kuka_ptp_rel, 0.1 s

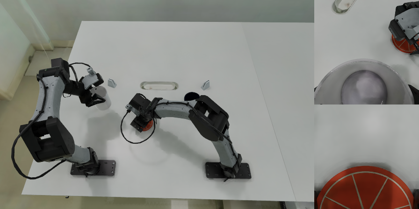R joints 59 122 83 -28 0 0, 247 106 14, 20 34 -92, 86 -52 0, 94. L joints 16 82 73 -71 39 72, 289 282 199, 30 -56 -77, -87 -49 2, 80. Camera -165 7 899, 50 2 -87, 2 -100 0

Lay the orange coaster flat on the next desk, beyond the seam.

R: PTP_REL {A1 -0.02, A2 -0.07, A3 -0.18, A4 0.45, A5 -0.15, A6 0.07}
R: GRIP(87.7)
L: GRIP(73.1)
